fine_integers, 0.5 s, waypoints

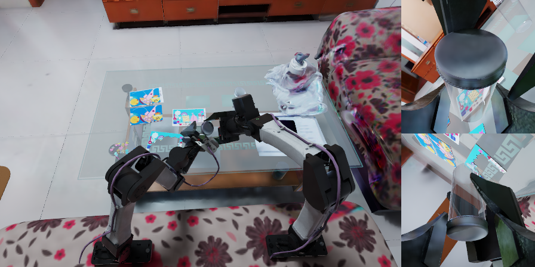R 395 -18 153, 43 58 -70, -81 -10 -58, 64. L 424 22 124, 85 -50 14, -26 -65 -71, 50. Camera -110 26 879, 56 -1 -83, -3 -100 -1
39500,-1753,15271,-18834,13883,-21,6365,42380,2160,12428,-15157,11920,-22098,5011

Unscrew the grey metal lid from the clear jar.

39516,-1768,15382,-19101,13388,-307,6102,42379,2181,11473,-15463,12209,-21728,3972
